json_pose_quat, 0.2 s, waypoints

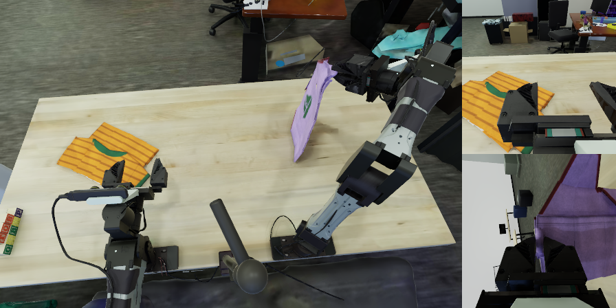R 410 -353 342, 73 61 -32, -17 -29 -94, 12. L 264 243 166, 100 -2 -4, -2 -100 -2, 93. Camera -112 -20 851, 48 -3 -87, -8 -100 -1
{"right": {"position": [0.410, -0.353, 0.342], "rotation": [0.512, -0.754, 0.303, -0.276], "gripper": 0.012}, "left": {"position": [0.264, 0.243, 0.166], "rotation": [0.001, -0.721, 0.016, -0.692], "gripper": 0.093}}

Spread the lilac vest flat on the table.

{"right": {"position": [0.417, -0.369, 0.372], "rotation": [0.509, -0.747, 0.277, -0.325], "gripper": 0.000}}
